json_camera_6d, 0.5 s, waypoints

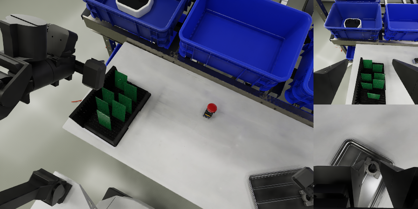R 527 293 658, 38 19 90, 58 72 -39, 28. L -184 -123 525, 31 -41 86, 91 39 -15, 86. Camera 770, 1 -39 -92
{"right": {"position": [0.527, 0.293, 0.658], "rotation": [0.722, -0.672, -0.163, 0.577, 0.716, -0.393], "gripper": 0.028}, "left": {"position": [-0.184, -0.123, 0.525], "rotation": [0.280, -0.825, -0.492, 0.907, 0.394, -0.145], "gripper": 0.086}}

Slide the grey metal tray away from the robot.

{"right": {"position": [0.536, 0.280, 0.655], "rotation": [0.509, -0.860, 0.040, 0.827, 0.476, -0.298], "gripper": 0.028}, "left": {"position": [-0.184, -0.123, 0.525], "rotation": [0.278, -0.825, -0.492, 0.907, 0.394, -0.147], "gripper": 0.086}}
